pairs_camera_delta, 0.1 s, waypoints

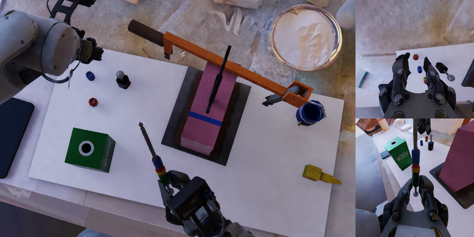R -24 117 783, -68 -60 43, 73 -61 31, 16. L -182 -143 844, 11 -13 99, 95 29 -6, 33. Camera 864, 0 -20 -98

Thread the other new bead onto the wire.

R: position x=+0 y=+0 z=+0 grip=-16 | L: position x=-1 y=+3 z=+19 rotation rx=-0.1 ry=-0.3 rz=+0.0 grip=+1
